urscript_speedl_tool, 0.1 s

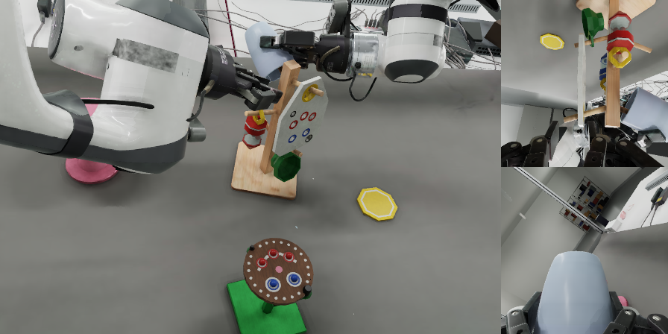R 93 476 727, -99 14 9, 17 79 59, 72. L 92 433 549, 75 49 44, -55 10 83, 34. Camera 787, 11 75 65, 99 -14 0

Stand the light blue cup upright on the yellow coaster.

speedl(in_tool([0.045, 0.006, 0.034, 0.00, 0.00, 0.00]), a=5) # right
rq_move(160) # right
speedl(in_tool([0.000, 0.000, 0.000, 0.00, 0.00, 0.00]), a=5) # left
rq_move(154) # left
